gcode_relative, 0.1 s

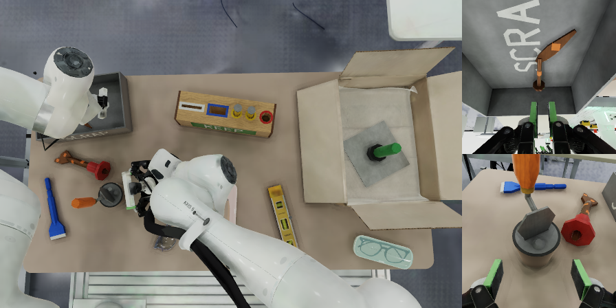R 433 304 57, -16 87 -47, 98 19 0, 87. L 650 513 77, -10 58 -81, -99 -16 0, 16. Camera 445 -2 904, 11 1 -99, 1 -100 -1

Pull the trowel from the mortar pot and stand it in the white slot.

T1 G91 G1 X-1.3 Y2.5 Z-1.0
T2 G91 G1 X0.0 Y0.0 Z0.0 A0.0 B0.0 C0.0 S16.7
